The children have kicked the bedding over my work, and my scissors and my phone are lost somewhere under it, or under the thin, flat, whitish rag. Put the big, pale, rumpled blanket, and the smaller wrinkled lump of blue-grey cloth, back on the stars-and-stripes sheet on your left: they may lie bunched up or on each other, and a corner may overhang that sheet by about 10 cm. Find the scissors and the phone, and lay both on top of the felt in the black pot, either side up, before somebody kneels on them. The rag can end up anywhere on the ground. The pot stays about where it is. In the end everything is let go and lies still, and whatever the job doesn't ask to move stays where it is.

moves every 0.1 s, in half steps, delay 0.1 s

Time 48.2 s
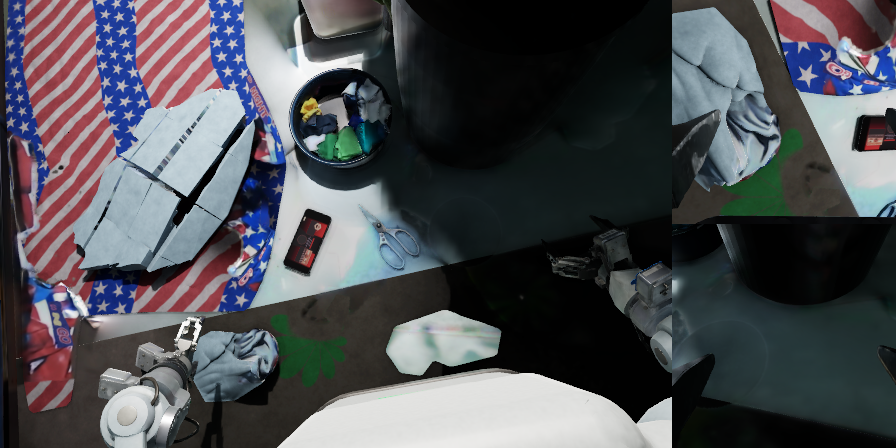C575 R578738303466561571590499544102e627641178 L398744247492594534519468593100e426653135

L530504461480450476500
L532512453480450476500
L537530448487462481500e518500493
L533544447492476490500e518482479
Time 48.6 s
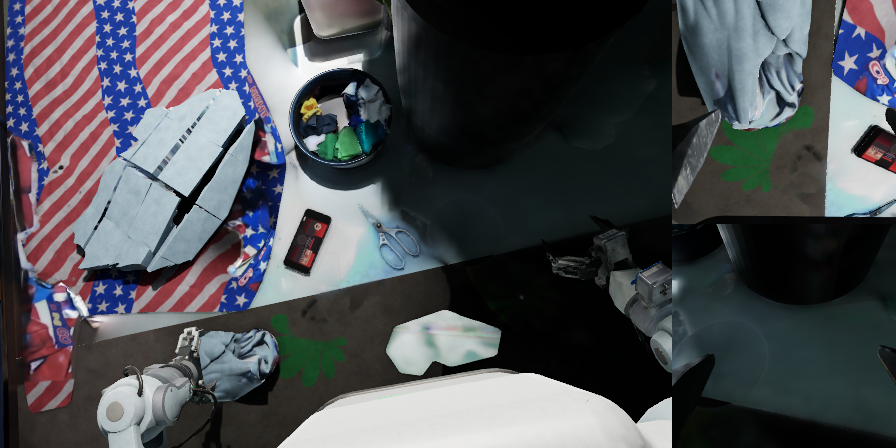C575 R578738303466561571590499544102e627641178 L404746238499598519476481595100e432659137

L529544447491490494500
L521532466
L507516483
L504508489
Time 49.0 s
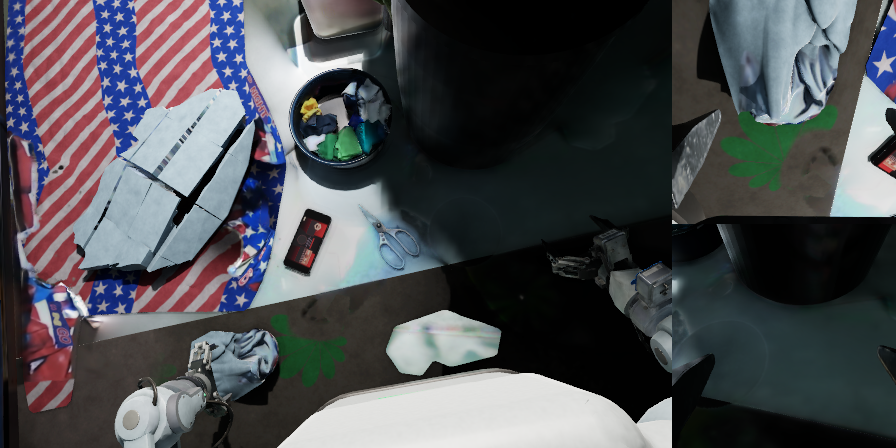C575 R578738303466561571590499544102e627641178 L409753231501599516472485595100e435657135

L501502496
L501500496
L501500496
L501500496
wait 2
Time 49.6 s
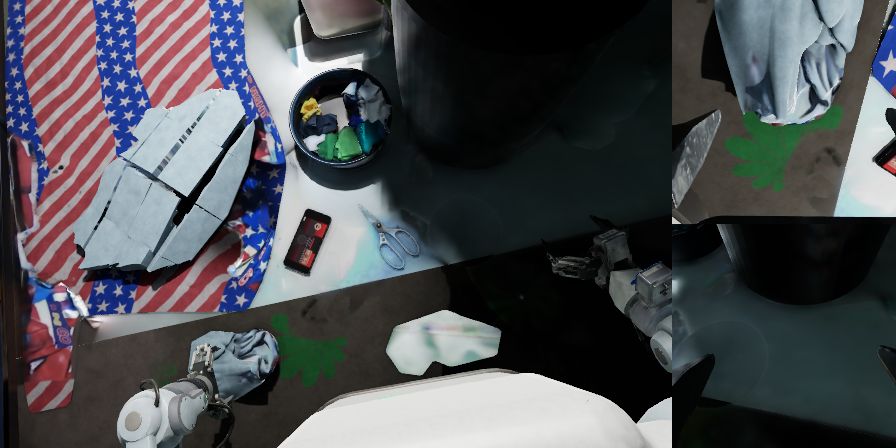C575 R578738303466561571590499544102e627641178 L409753230501599515472486595100e435657135

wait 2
L505520497
L511540494
L523572488500498498500
L529592487500496498500
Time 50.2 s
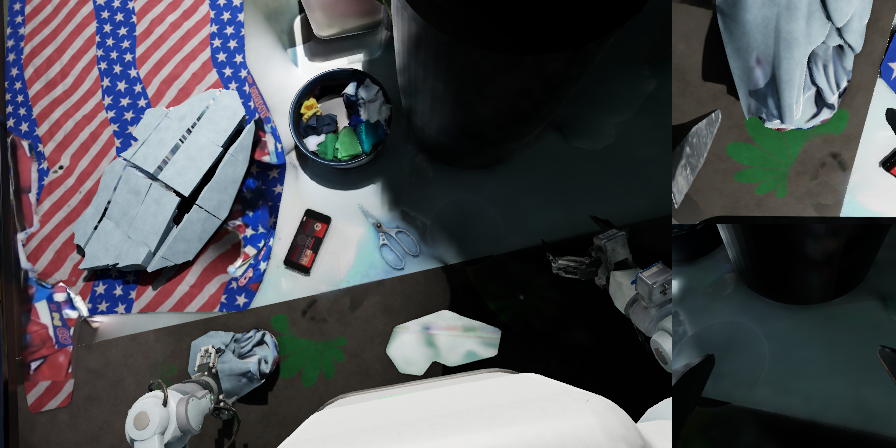C575 R578738303466561571590499544102e627641178 L410760230500599516472484595100e437659135

L527600489
L519594498
L507576506
L505562505
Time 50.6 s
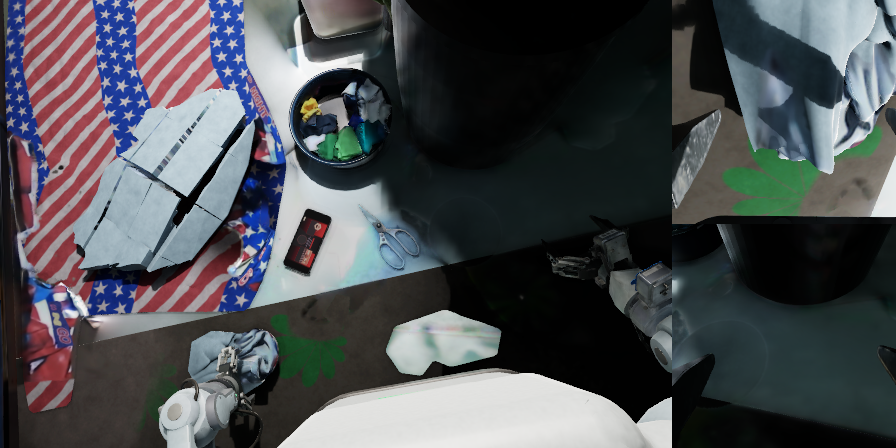C575 R578738303466561571590499544102e627641178 L414776229501599516470485594100e440663138

L501544506
L504536503
L503526495498498500460
L504518489496498499460
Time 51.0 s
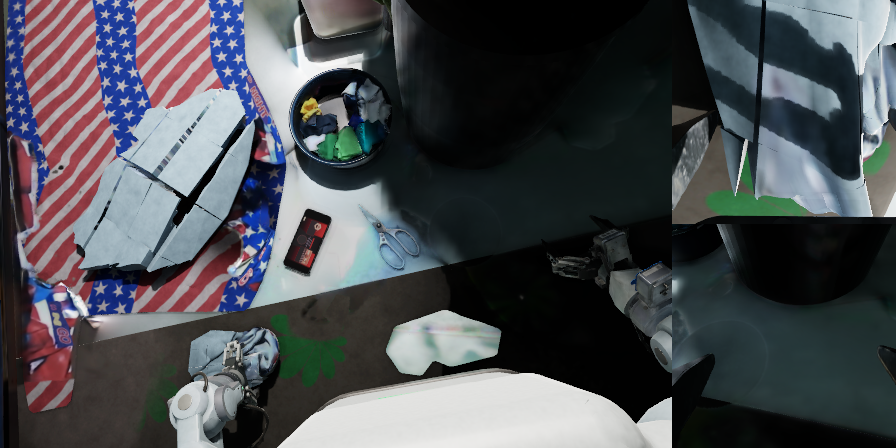C575 R578738303466561571590499544102e627641178 L413782232500598518471483594099e440667141

L506514483494500499460e492498500
L506520471492498498460
L506516473492498498460
L506516471493498496460
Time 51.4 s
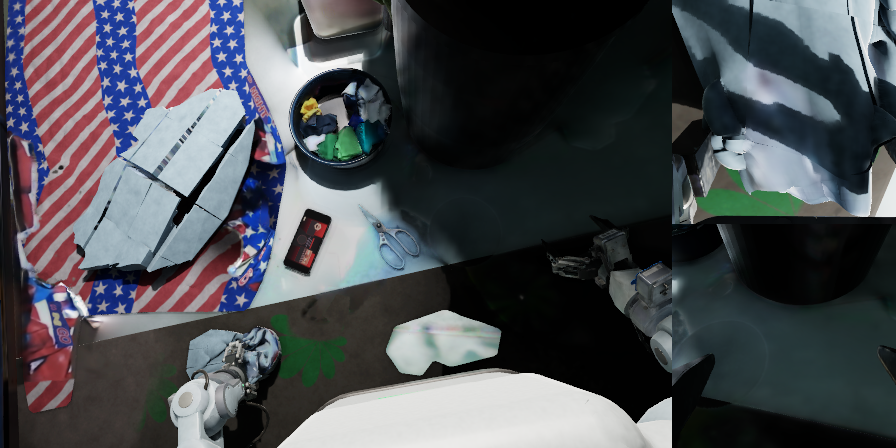C575 R578738303466561571590499544102e627641178 L414782234500598519471482594082e439667142

L506516471495500497490
L506516471494500499490
L506516471492498498490
L506516471492498498490
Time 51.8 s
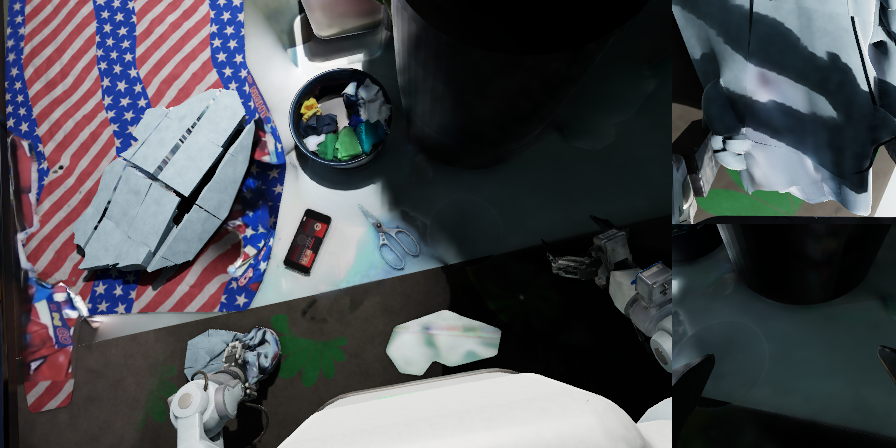C575 R578738303466561571590499544102e627641178 L414782234500598519471482594082e439667141

L506516473492500498490
L506516471492500498490
L506516471492500498490
L506516471492500498490
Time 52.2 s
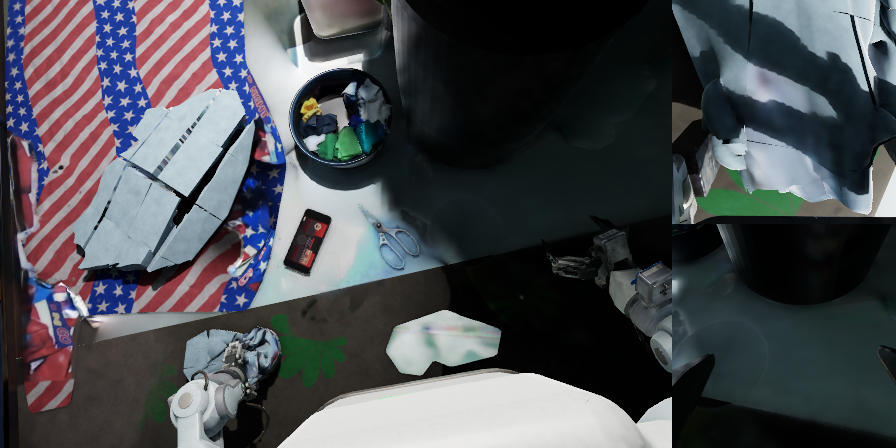C575 R578738303466561571590499544102e627641178 L413782234500598519471482594082e439667141

L506516471492498498490
L506516471492498498490
L506516471492500498490
L506516471492500498490
L506516471492500498490
L506494471492500498490
L506472471492500498490
L504430478
L498398498500500500460
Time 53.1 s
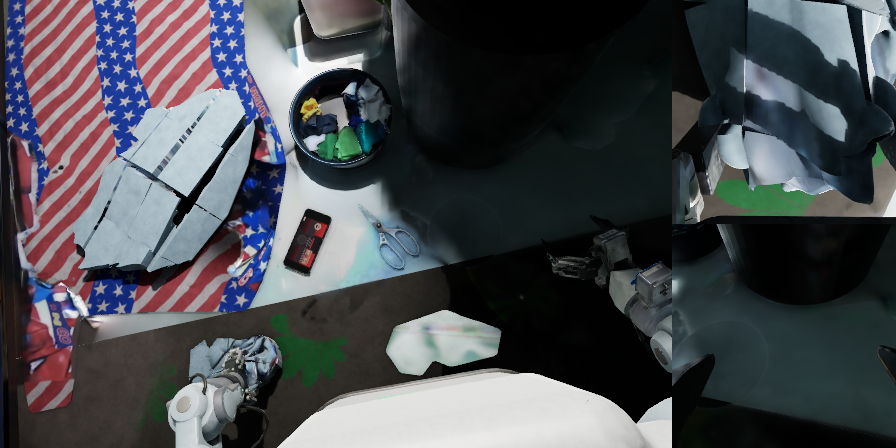C575 R578738303466561571590499544102e627641178 L415778229501599515470486594076e439665140

L492382529504498501460
L489382547504496501460
L482412588508494500460
L478446620511492498460
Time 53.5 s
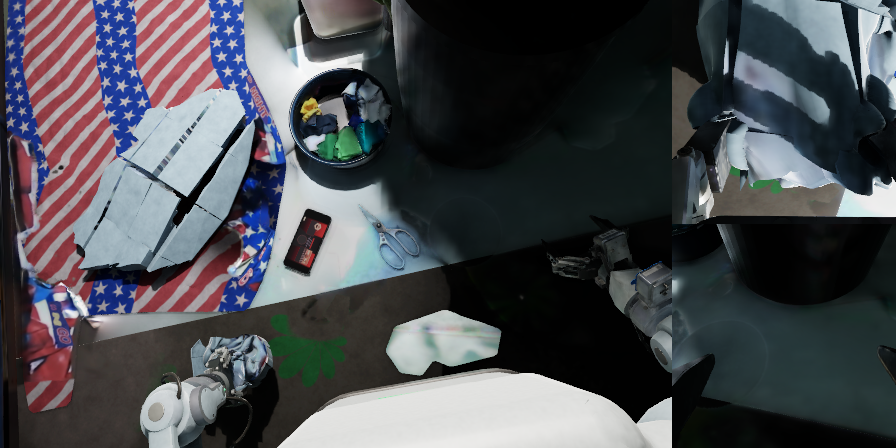C575 R578738303466561571590499544102e627641178 L414757234501599515467486593071e436662138

L475478636511490498490
L475498636511488498490e440560596
L477508634509488498490e439550602
L475508632507488497490
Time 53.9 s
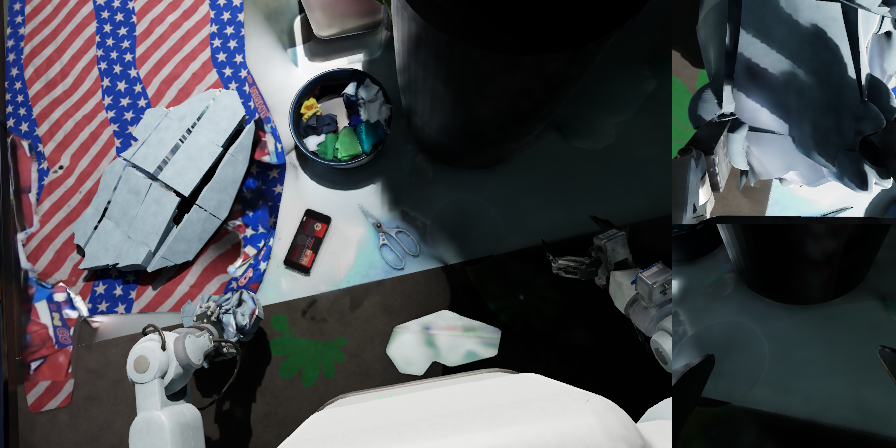C575 R578738303466561571590499544102e627641178 L409753259501598521459481589071e428673154

L480528618507490497490
L481546604506492499490
L489572565502494498490e490522561
L494584540e496516542
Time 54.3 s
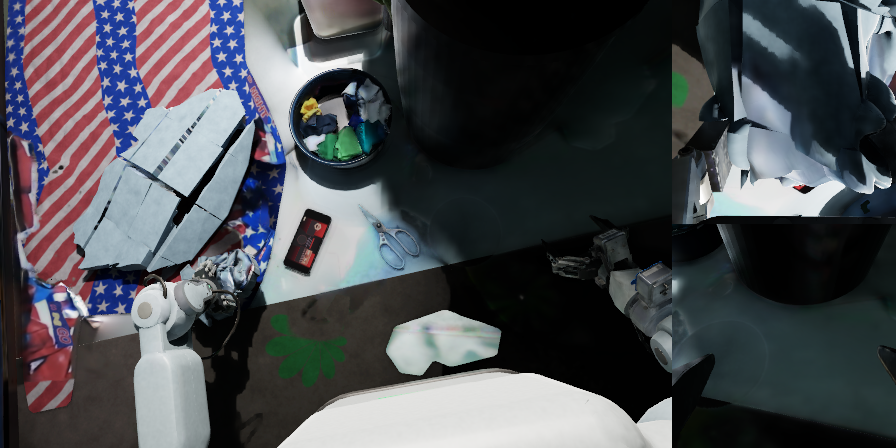C575 R578738303466561571590499544102e627641178 L406761283501596527453477585071e424682172

L494586509
L500580502
L498562498
L493554486
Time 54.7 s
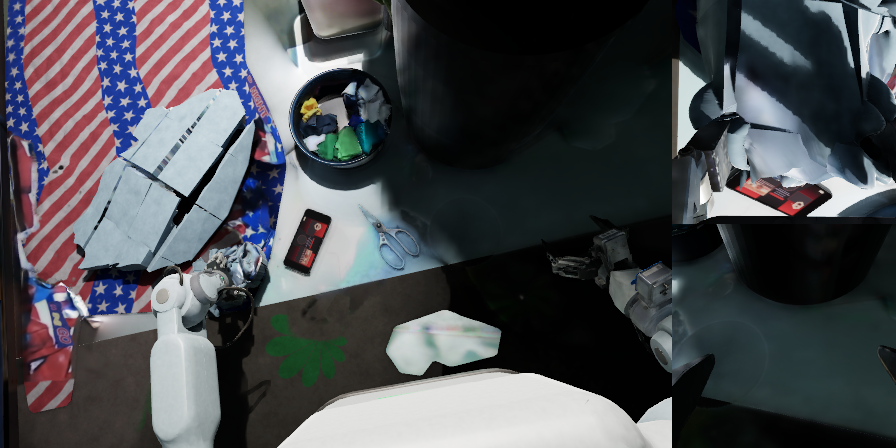C575 R578738303466561571590499544102e627641178 L406773286502596528453476585071e424684177

L486536479494496501531
L485526474494496501530
L485520474493496503526
L489512484496498501509
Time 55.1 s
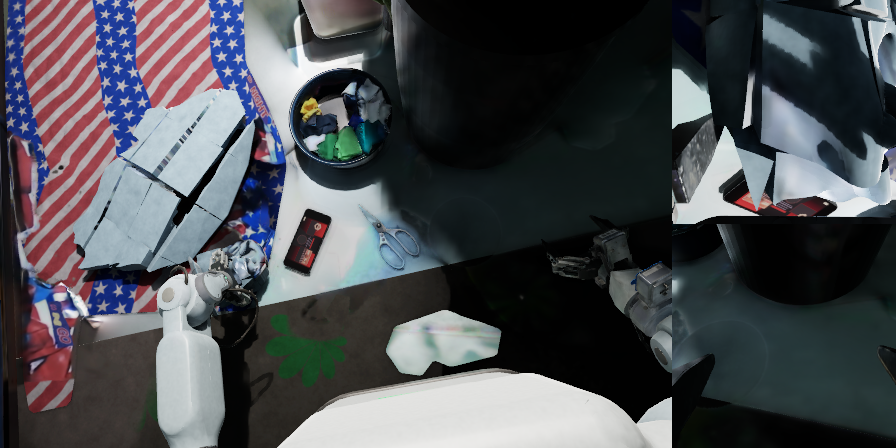C575 R578738303466561571590499544102e627641178 L406778285502596527452477585097e425685179

L494506491
L496506491
L495504493
L495504493
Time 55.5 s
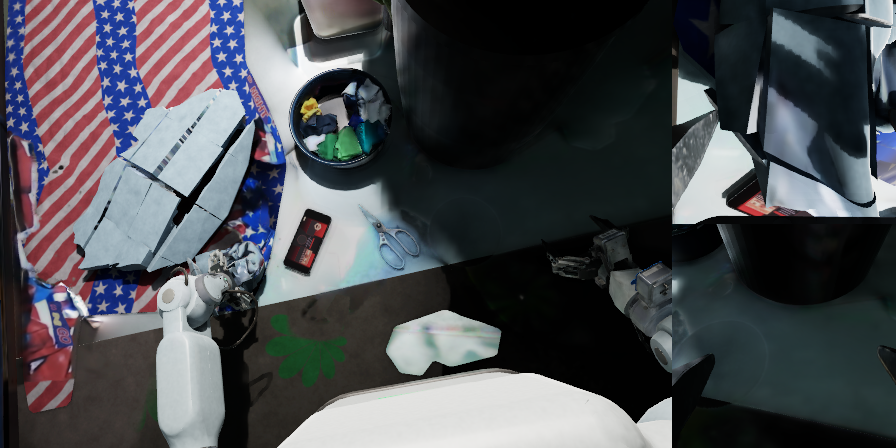C575 R578738303466561571590499544102e627641178 L405778285502596527452477585102e425685178

L495504495
L497504495
L497502495
L497502495
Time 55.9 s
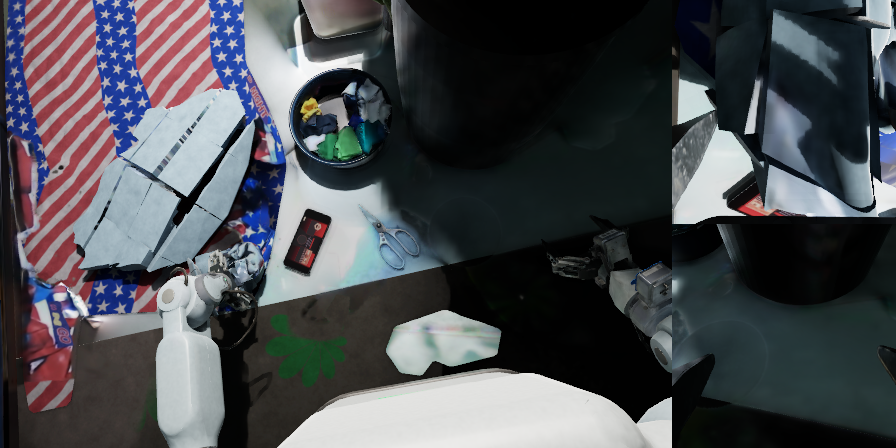C575 R578738303466561571590499544102e627641178 L405779284501596527452477585102e425685178

L497502495
L497502495
L497502495
L499502496
L499502496
L499502496
L499502496
L499502496
L499502496
L497478493
L498452489
L504408493502502502500
L514376503506506501500
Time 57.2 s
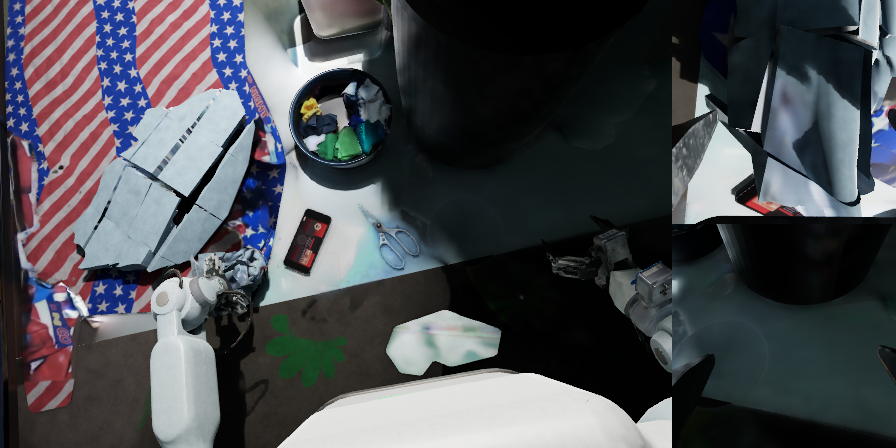C575 R578738303466561571590499544102e627641178 L404773281501597524451480585102e424684176

L550380524513524509490
L583402535517538516490
L627450546518552520480
L640482555520560524485
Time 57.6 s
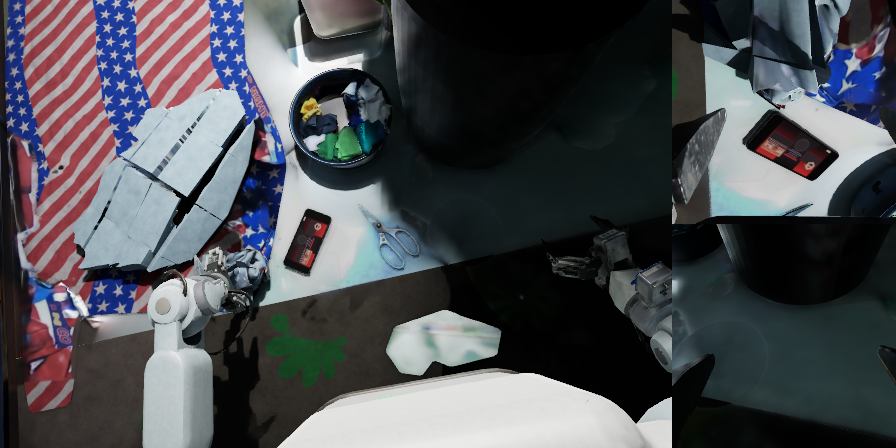C575 R578738303466561571590499544102e627641178 L414755284497595530469470590092e420680171

L654502554511564525482
L652500555509562528489
L649498559504560531489
L652500555497556534493
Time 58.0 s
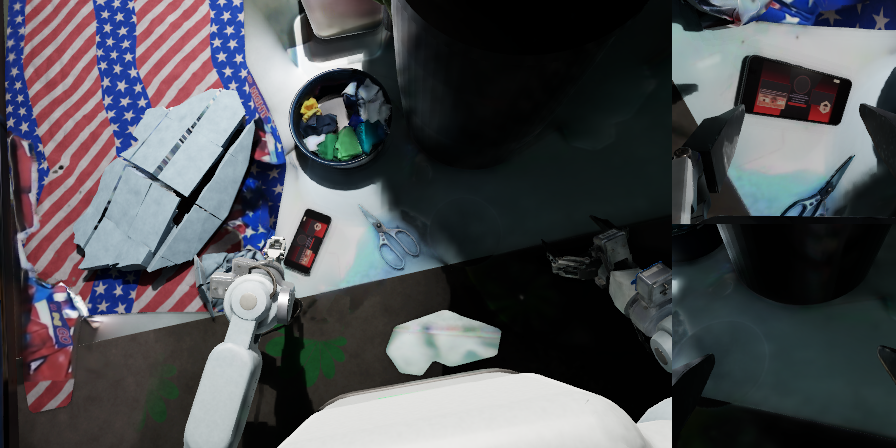C575 R578738303466561571590499544102e627641178 L439756292490592538516464592072e421682178

L645500558492554537495
L642502555488552538500
L634512554487548542500
L632522553487546542500e608530614
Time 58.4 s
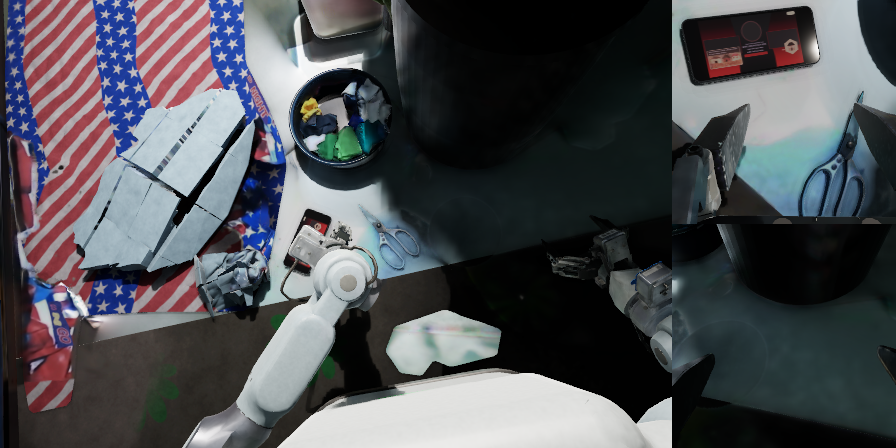C575 R578738303466561571590499544102e627641178 L465758301477590537556482581066e430690199

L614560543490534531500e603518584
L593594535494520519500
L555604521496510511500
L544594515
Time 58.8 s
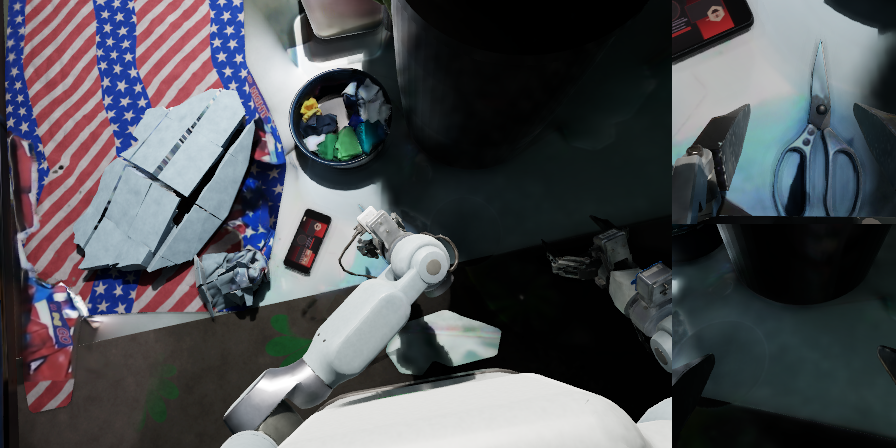C575 R578738303466561571590499544102e627641178 L487774309467587537574500568066e449694215

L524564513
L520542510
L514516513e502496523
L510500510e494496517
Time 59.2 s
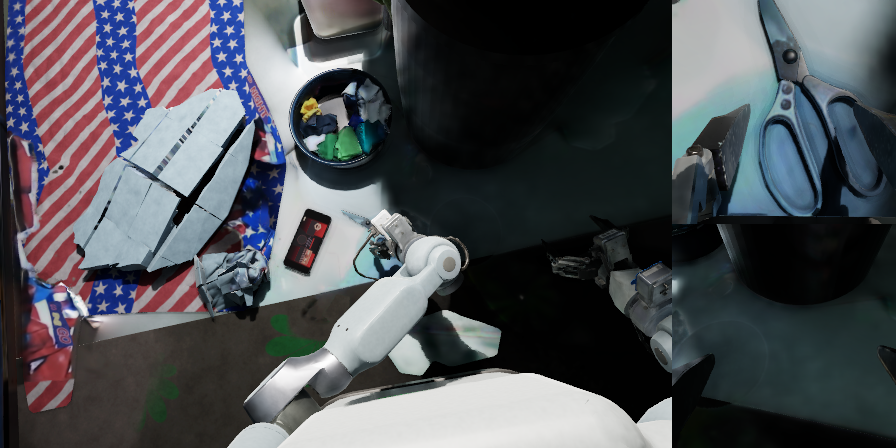C575 R578738303466561571590499544102e627641178 L490784310466587536574501568066e455694219

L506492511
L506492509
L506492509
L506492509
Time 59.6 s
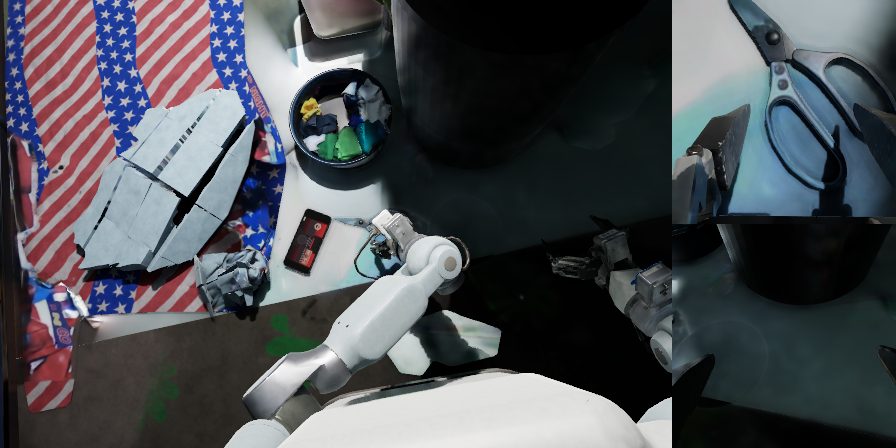C575 R578738303466561571590499544102e627641178 L490785310466587536574501567066e454694221

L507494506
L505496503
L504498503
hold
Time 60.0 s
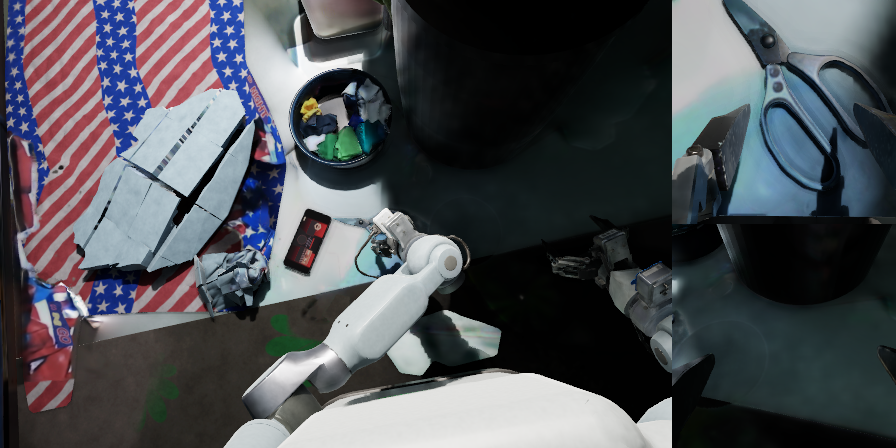C575 R578738303466561571590499544102e627641178 L490784311466587537574500567066e455694221

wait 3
L495498503499490496500
L489496504497480493500
L477492512496464491500
L471494513494454489500e506488550
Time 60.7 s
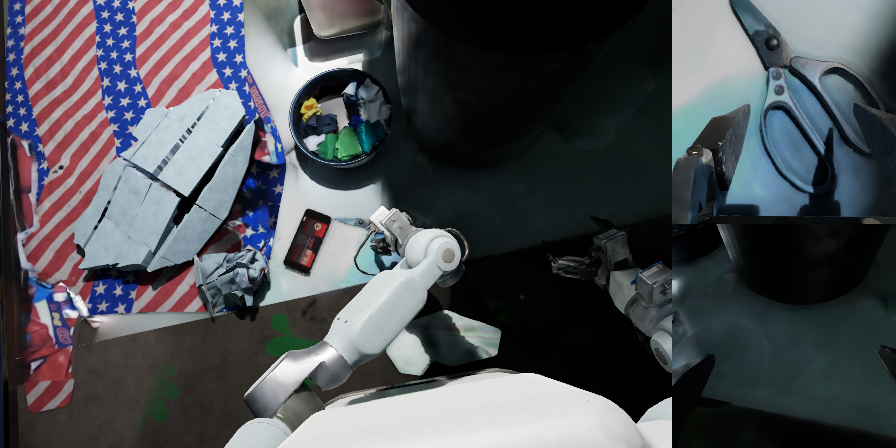C575 R578738303466561571590499544102e627641178 L489783311466588532567499574066e455693223

L466498518492446488500e489480573
L458500524492446490500
L461504523493454493500
L468508516495462493500
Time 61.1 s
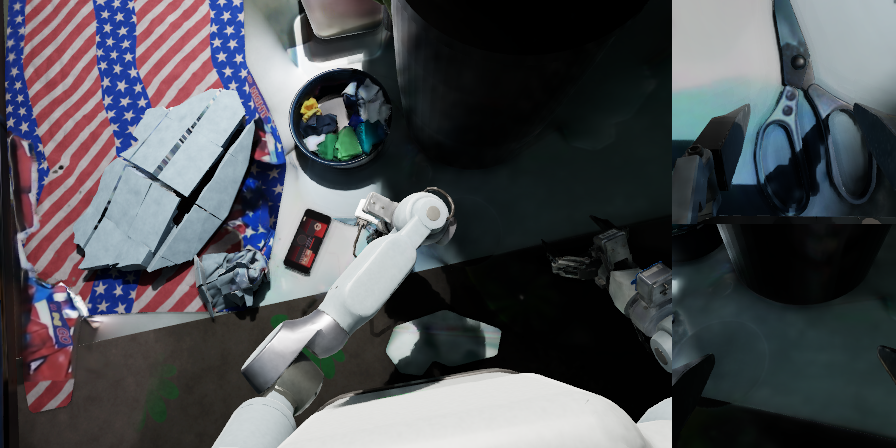C575 R578738303466561571590499544102e627641178 L484783314466593514535498594066e455690234

L476508507495474495500
L482506507496482497500
L491504502498490500500
L496502501
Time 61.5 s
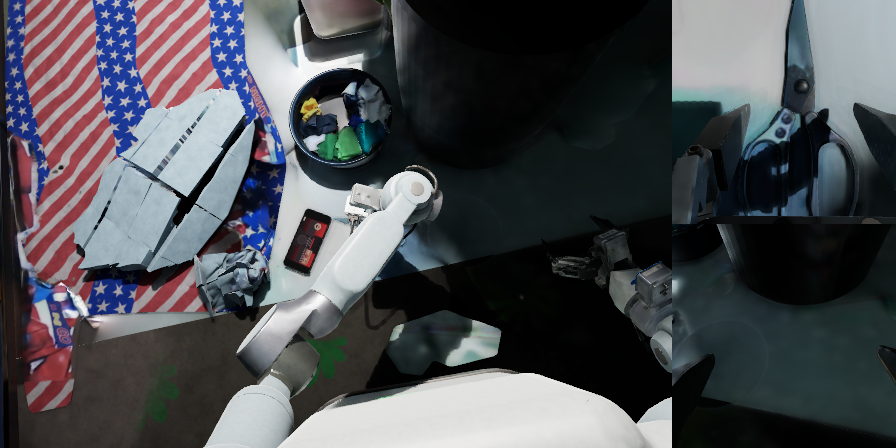C575 R578738303466561571590499544102e627641178 L480784316468595506518500598066e454687240

hold
hold
hold
L500518498
L501534496502502500500
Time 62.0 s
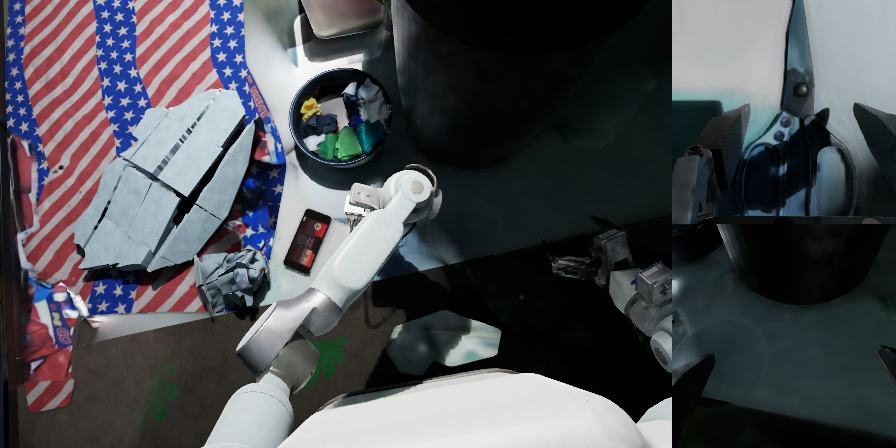C575 R578738303466561571590499544102e627641178 L480785316468595506518500598066e454687241

L495532497
L497526495
L496516499
L493508503
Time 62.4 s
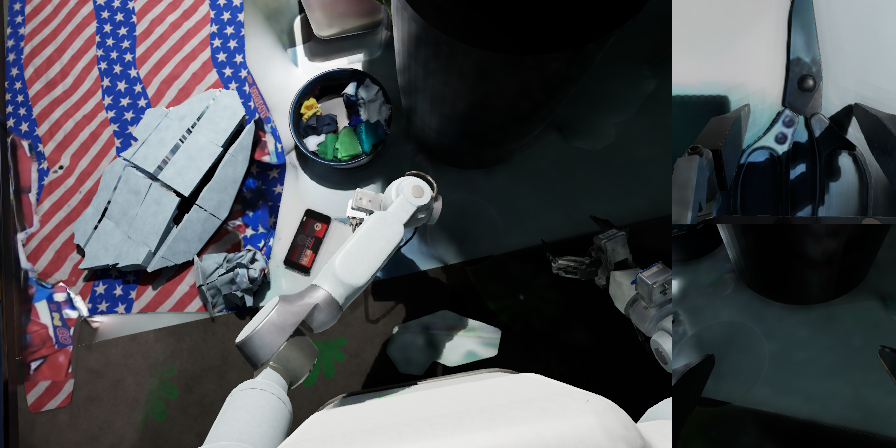C575 R578738303466561571590499544102e627641178 L480790316468595507518499598066e454686243

L495508497500500502460
L495508497500500500460
L493510496500502500460
L494510491498502500461
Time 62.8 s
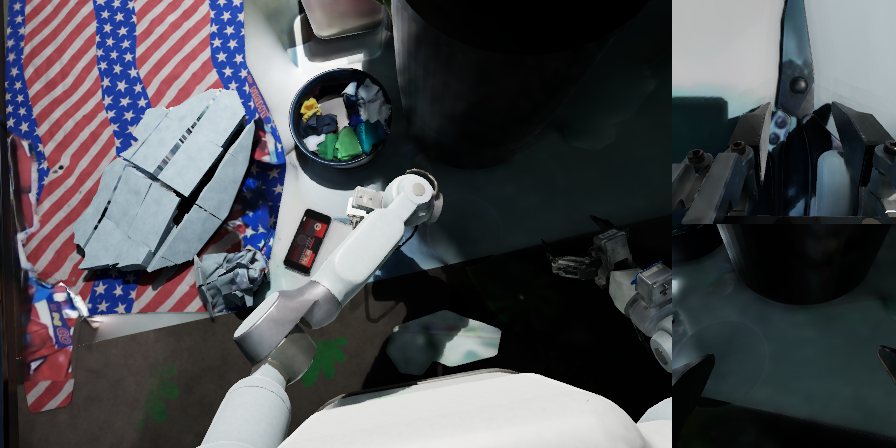C575 R578738303466561571590499544102e627641178 L480790317468594507518499598033e453685245

L496506489498500502474
L500500500500500500478
L500500500500500500478
L500500500500500500478
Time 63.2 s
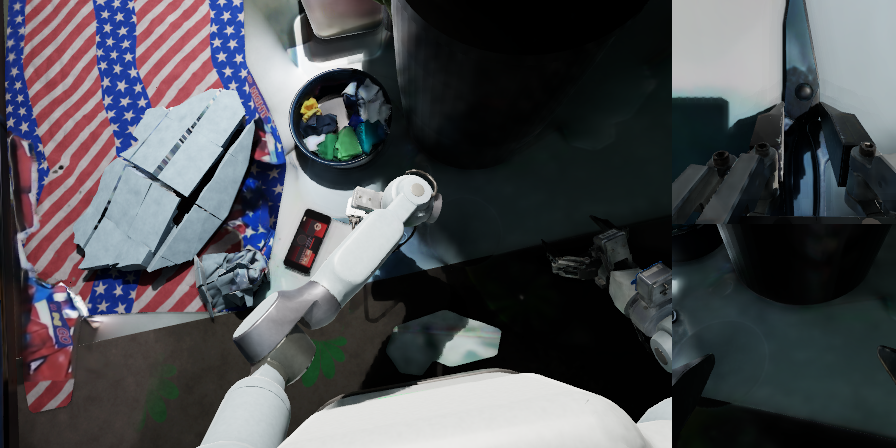C575 R578738303466561571590499544102e627641178 L480790317468594507519499598022e452685245

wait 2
L500478500
L500458500
L499424516505508497490
L498398528505514495490
